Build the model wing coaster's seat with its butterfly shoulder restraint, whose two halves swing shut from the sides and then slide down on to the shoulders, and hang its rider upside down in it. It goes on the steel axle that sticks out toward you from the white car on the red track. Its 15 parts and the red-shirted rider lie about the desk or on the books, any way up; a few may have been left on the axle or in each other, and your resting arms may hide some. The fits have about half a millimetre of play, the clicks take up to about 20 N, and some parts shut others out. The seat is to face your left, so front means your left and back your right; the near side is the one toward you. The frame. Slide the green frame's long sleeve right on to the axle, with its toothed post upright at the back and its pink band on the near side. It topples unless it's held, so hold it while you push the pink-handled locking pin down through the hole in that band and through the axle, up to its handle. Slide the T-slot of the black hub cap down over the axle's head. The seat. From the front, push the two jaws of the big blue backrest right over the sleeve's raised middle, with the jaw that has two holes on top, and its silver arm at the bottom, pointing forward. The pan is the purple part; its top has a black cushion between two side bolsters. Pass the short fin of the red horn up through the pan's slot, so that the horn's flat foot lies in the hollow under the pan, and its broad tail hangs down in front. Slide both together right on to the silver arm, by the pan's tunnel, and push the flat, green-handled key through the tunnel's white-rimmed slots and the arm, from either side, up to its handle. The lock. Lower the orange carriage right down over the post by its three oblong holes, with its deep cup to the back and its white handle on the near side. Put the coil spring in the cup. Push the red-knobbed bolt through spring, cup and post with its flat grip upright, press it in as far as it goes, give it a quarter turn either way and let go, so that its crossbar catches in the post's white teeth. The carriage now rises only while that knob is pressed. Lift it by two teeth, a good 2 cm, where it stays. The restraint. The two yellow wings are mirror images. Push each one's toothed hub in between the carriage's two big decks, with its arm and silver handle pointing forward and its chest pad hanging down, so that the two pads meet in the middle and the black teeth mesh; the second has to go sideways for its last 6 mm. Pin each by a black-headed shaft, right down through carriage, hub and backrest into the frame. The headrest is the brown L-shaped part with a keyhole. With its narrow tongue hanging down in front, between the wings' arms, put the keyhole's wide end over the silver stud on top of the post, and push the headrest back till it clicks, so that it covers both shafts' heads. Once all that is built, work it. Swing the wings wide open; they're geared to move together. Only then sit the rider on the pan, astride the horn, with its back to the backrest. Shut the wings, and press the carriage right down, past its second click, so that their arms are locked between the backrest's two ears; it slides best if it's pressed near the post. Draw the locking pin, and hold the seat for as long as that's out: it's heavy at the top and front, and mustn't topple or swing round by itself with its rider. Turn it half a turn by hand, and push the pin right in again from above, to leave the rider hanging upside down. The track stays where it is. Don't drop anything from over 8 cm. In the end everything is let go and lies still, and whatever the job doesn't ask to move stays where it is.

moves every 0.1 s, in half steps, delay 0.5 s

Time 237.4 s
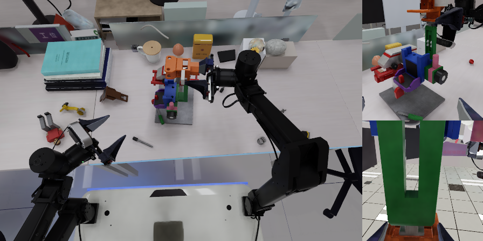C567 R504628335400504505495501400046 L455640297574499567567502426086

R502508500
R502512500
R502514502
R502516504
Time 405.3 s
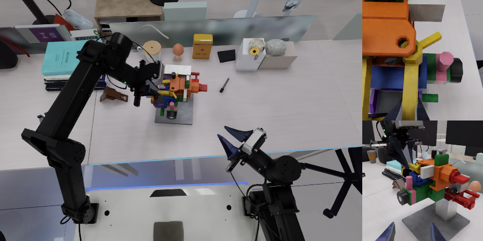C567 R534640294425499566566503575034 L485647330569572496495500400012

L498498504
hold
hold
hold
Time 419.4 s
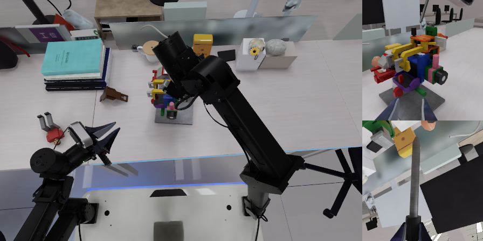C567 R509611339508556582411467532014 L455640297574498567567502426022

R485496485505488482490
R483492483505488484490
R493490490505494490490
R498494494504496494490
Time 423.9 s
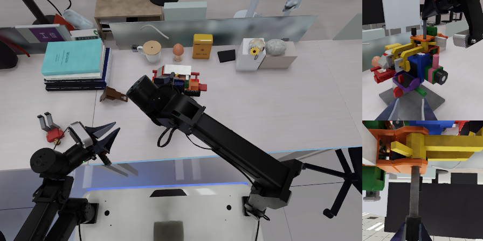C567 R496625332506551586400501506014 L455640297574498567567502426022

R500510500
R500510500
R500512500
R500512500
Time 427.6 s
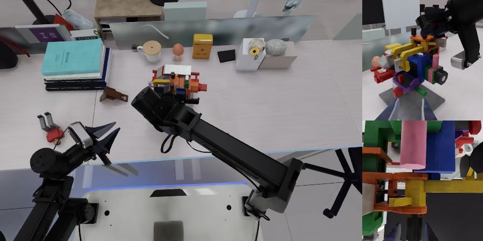C567 R496635332506551586400501506024 L455640297574498567567502426022

R507466442498504508500 L477518557498472508500
R517466451497508520500 L471518565499470510500
R525484477495512528500 L466524568497468514500
R528496495494514534500 L467526566497468516500
R516506501493508526500 L478516545501478512500
R516504505495510528500 L476520543499478514500
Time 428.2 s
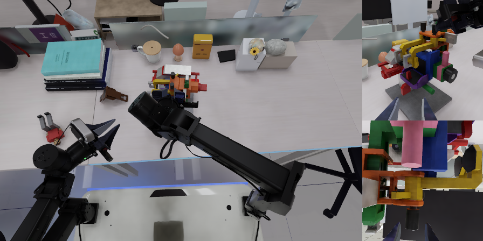C567 R495632324504551586400499505024 L453643304567503574574501433022

R518504505494510536500 L471526551499474516500
R512502503495508528500 L476520537499478512500
R510500503494508530500 L474522535499478514500
R518504503494510536500 L472528545497476518500
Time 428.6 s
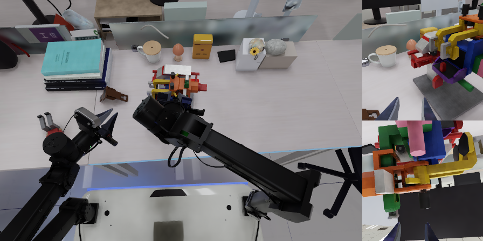C567 R500630322502555584403481514024 L447650316550512586586506449022

R510500501497506528500 L476522533497480514500
R510496503496508530500 L476524529497480516500
R514502501494510534500 L472532537497478520500
R518502499492512542500 L462546538493472526500
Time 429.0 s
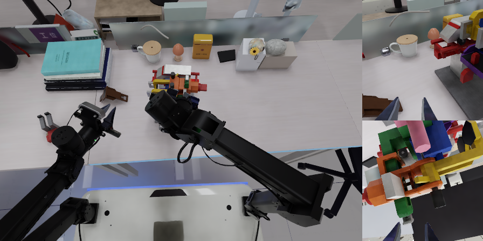C567 R503631323498557582408467520024 L443655323539517591591512459022

R518500501492514544500 L460544536493472528500
R516500501492512544500 L462542530493472528500
R516500499494512546500 L463544526493472528500
R514498497494512546500 L463546522493474528500
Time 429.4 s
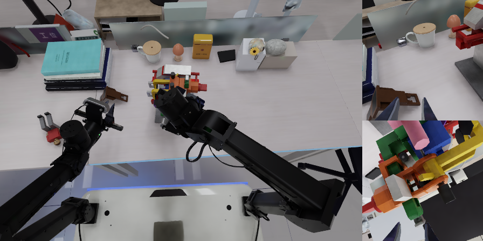C567 R507632323492558581417451527024 L438663330523526594594520472022

R514498497494512546500 L461544518492474530500
R512498497492510546500 L463542514492474530500
R512498495492510546500 L463542510490476530500
R510496495494510546500 L468538504491478528500
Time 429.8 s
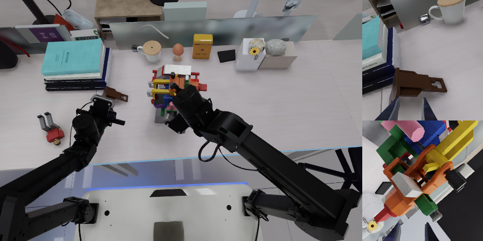C567 R512633323484559579435434537024 L430673335501535594592536486022

R512496493494510546500 L472534501493480526500
R510494493494510546500 L482516501497488516500
R510494493492508546500 L490502501500494506500
R511494491492508546500 L498494502
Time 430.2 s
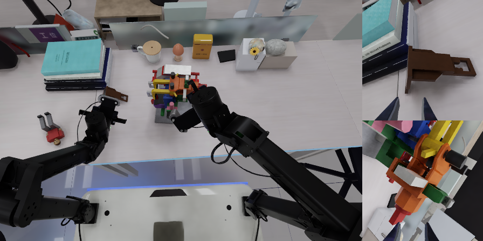C567 R516633322476557578458421545024 L424683338479540589585552497022

R511494489492508546500
R509494488494506546500
R507494486494506546500
R507492486492506548500
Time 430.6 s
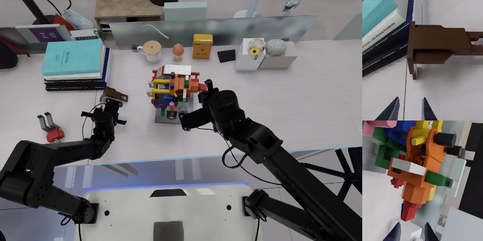C567 R520633321468553578484416551024 L420688338468540586579562501022

R509490484492504548500
R509492482492502548500
R507494480492502546500
R505494480492502546500
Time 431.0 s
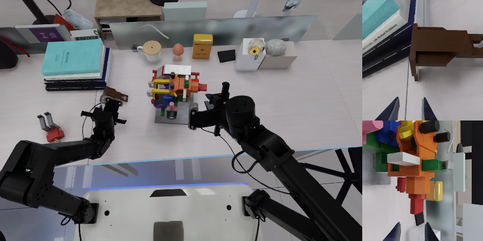C567 R524634319460548578510417555024 L420688338467540586579562501022

R507494480492500546500
R507494478492498548500
R505494474492498548500
R503494472490496546500
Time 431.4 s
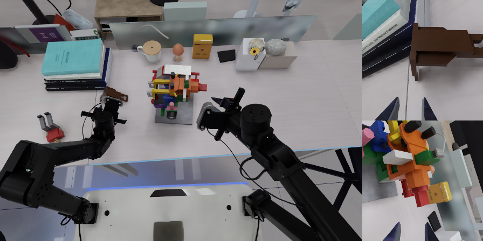C567 R527634315451540578534427559024 L420687338467540586579562501022

R504496470490496546500
R504500468490494546500
R504500468490492546500
R502502466490490546500
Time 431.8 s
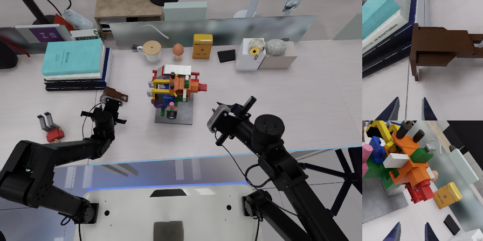C567 R530634311443528577556445562024 L420687338467540586579562501022

R502504464488488543500
R500506464488488539500
R498504468490488534500
R497504474493490526500
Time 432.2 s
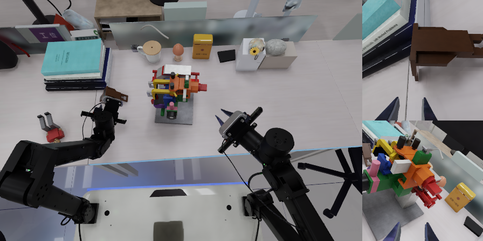C567 R533636306437518576567464565024 L420687338467540586579562501022

R497500482495490518500
R497502486495492514500
R497504486495492512500
R497504484495492512500
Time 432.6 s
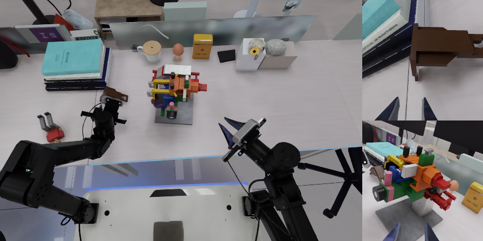C567 R534638300431507572571486569024 L420687338467540586579562502022

R497504484495492512500
R497504484495492512500
R497502488497494510500
R496498494500496506500
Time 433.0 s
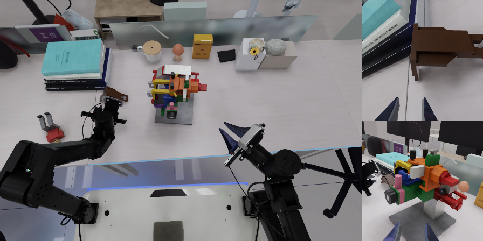C567 R534639297428503570569495572024 L420687338467540586579562502022

R496496496
R498496498
hold
R496498498
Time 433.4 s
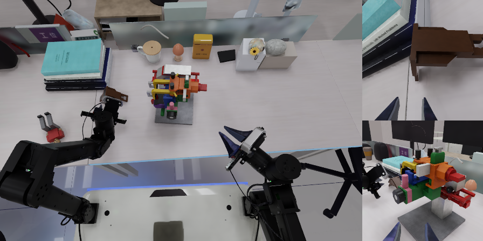C567 R534640295426500568568501574024 L420687338467540586579562501022

R496498498
hold
L493508522
L486516537
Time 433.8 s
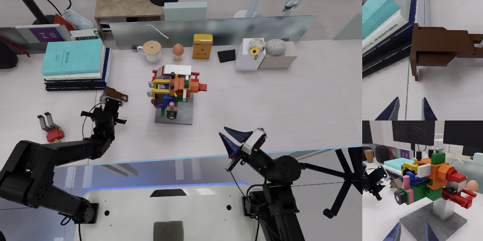C567 R534640294426499567567502574024 L420687338467540586579562501022

L490512534
L492508530
L494508532
L492510530
L495506526
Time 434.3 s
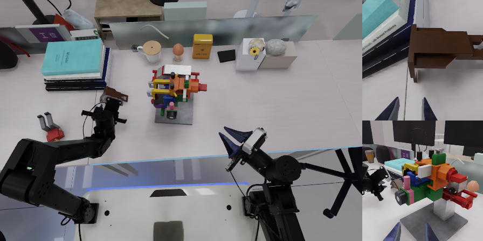C567 R534640294426499567567502574024 L419690341467540585579562501022

L497502518
L497502516
L497504516
L497504518
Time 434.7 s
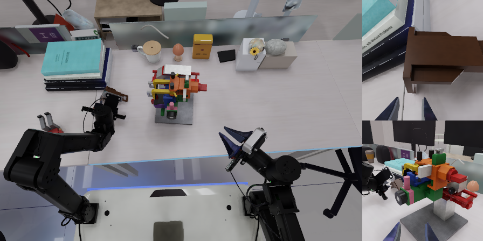C567 R534640294426499567567502574024 L417692346467540585579562501022

L497504518
L497504518
L499502512502504500478
L500500506502504500478
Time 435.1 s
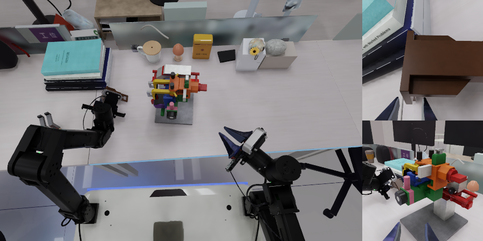C567 R534640294426499567567502574024 L416692348467540585579562501022

L502500504502502500492
L502502504
hold
hold
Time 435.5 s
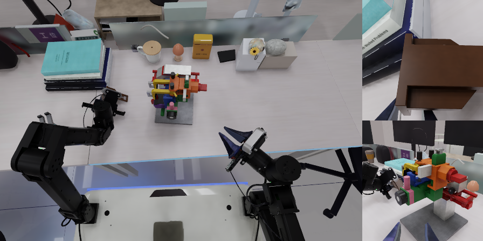C567 R534640294426499567567502574024 L416693351467540585579562501009

hold
hold
hold
hold
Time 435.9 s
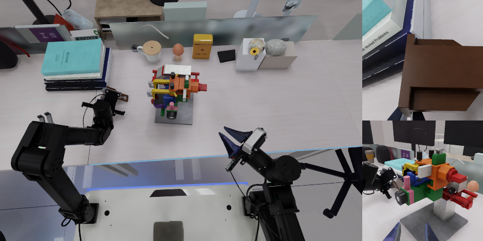C567 R534640294426499567567502574024 L416693351468540586579562501006

L500472500
L500442498
L514414507502500492496
L531400516507500484496
L555408515505500472496
L575414514506502464496
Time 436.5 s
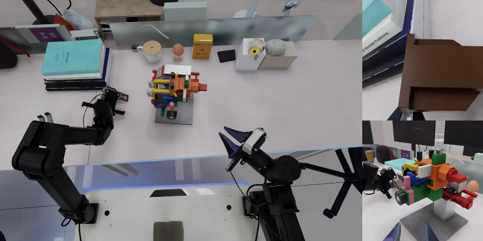C567 R534640294426499567567502574024 L416691351468541586579562500006

L580414506504500458496
L576410498504500456496
L573406486502498458496
L571408478502498458496
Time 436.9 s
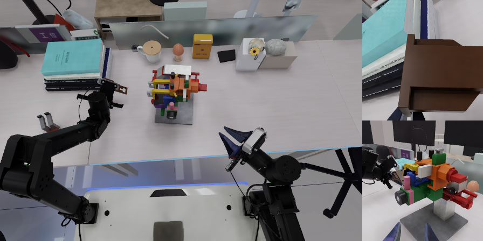C567 R534640294426499567567502574024 L421676354472540587583555502006

L568408467500498458496
L564408461498498460496
L568412455496500466496
L574418454496500470496
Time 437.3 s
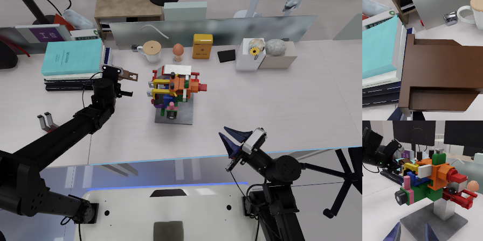C567 R534640294426499567567502574024 L437659355484544588595532501006

L572440462497500482496
L562456469497498490496
L555466475498498496496
L531480486
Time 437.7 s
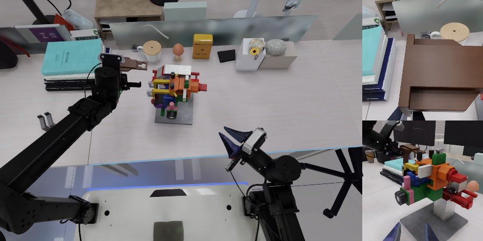C567 R534640294426499567567502574024 L451642349495547588600509501006

L533478484500498498496
L545472478500498500496
L559466473502500500496
L537476482
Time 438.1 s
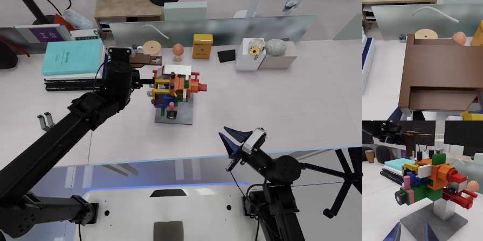C567 R534640294426499567567502574024 L466632343502550587600501497006

L525484483502498500496
L527484481
L533482478502498500496
L529484479
